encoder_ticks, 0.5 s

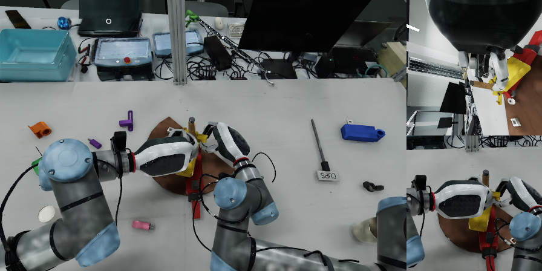R joints 23 -49 88 -220 -38 -53, 603 -91 104, 27 88 -39, 96 -28 4, 32, tips -29 112 190, -30 159 191, -52 159 185, -19 106 114, -62 116 85. L joints -32 -130 -105 32 102 192, 542 -3 196, 50 -8 -87, 12 99 -2, 66, tips -66 -91 182, -64 -175 186, -84 -159 173, -37 -102 119, -79 -117 77. Camera 186 -29 844, 50 -7 -86, -6 -100 5
2311,1486,3047,-460,1620,1449,32,-29,112,190,-30,159,191,-52,159,185,-19,106,114,-62,116,85,1689,568,848,2410,3211,4230,66,-66,-91,182,-64,-175,186,-84,-159,173,-37,-102,119,-79,-117,77

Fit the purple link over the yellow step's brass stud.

2313,1447,3099,-473,1617,1449,40,-29,112,190,-30,159,191,-52,159,185,-18,106,114,-62,116,85,1689,568,848,2410,3211,4230,74,-66,-92,182,-64,-174,186,-84,-159,173,-37,-102,119,-79,-117,77
